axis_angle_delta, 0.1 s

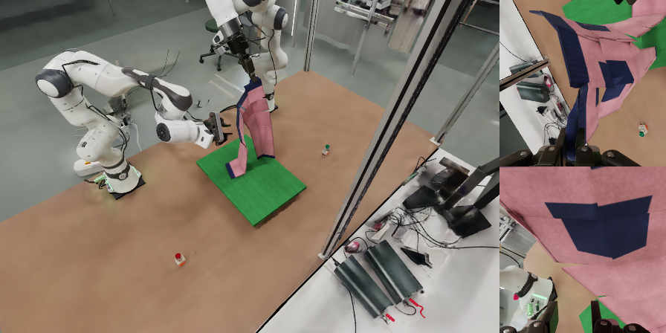R 360 -58 378, -4 86 -50, 69 -34 -64, 35. L 392 61 611, 53 11 -84, -79 41 -45, 12. Camera 1136 -600 1219, -49 43 -76, 65 76 0

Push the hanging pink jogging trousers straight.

right position: -0.1 -0.3 0.4; rotation: 0.86 -0.34 -0.37 0.3; gripper: 3.5
left position: 0.0 0.3 -0.1; rotation: -0.53 0.15 0.84 18.5; gripper: 0.0
